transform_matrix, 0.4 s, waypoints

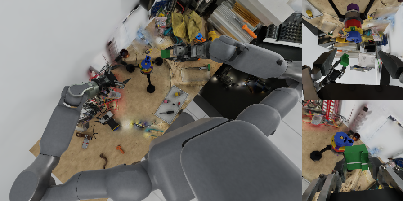R 458 -118 293, 48 52 -71, 88 -28 39, 43. L 459 121 265, 22 -80 -56, 97 24 5, 87. Camera 172 95 1094, 11 -5 -99, -39 -92 0
right matrix: -0.005 0.879 0.477 0.458 0.807 -0.278 0.521 -0.118 0.591 0.388 -0.707 0.293; gripper: 0.043
left matrix: -0.096 0.970 0.224 0.459 0.552 0.240 -0.798 0.121 -0.828 0.047 -0.559 0.265; gripper: 0.087

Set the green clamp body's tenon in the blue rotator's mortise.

right matrix: -0.235 0.913 0.334 0.470 0.919 0.097 0.382 -0.080 0.317 0.397 -0.862 0.305; gripper: 0.000
left matrix: -0.096 0.970 0.223 0.459 0.554 0.239 -0.798 0.121 -0.827 0.047 -0.560 0.265; gripper: 0.088
